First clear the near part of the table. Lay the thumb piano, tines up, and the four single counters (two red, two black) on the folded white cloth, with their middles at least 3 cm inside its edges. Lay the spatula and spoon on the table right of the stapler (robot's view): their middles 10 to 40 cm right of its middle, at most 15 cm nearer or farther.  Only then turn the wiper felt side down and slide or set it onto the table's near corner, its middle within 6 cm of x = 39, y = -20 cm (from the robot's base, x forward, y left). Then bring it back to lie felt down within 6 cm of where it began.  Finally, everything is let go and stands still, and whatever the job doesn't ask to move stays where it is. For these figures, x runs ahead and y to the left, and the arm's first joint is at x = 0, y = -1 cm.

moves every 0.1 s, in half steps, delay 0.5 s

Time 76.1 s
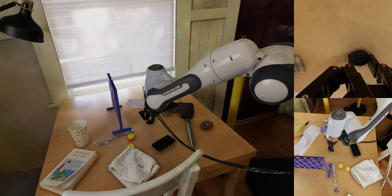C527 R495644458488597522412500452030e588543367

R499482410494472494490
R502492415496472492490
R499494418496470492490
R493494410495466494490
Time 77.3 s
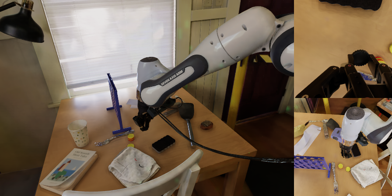C527 R489633423488599508433498425030e587523356

R491488434502472494490
R492488432502472494490
R491488430502470492490
R487488421501466492490
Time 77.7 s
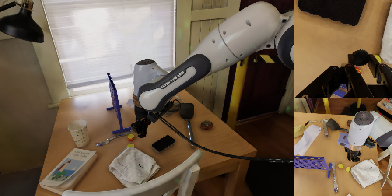C527 R486633411490599505444498417030e587520353

R490486438502472494490
R486488437502470494490
R488490433502468492490
R487490427502466492490
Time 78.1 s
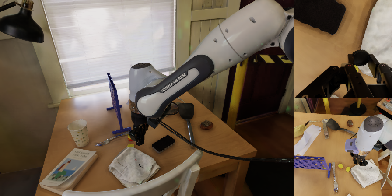C527 R484633399492600502455498411030e587518350

R487490441504472495490
R487492448504476495490
R490494459506478495490
R490496465505478497490
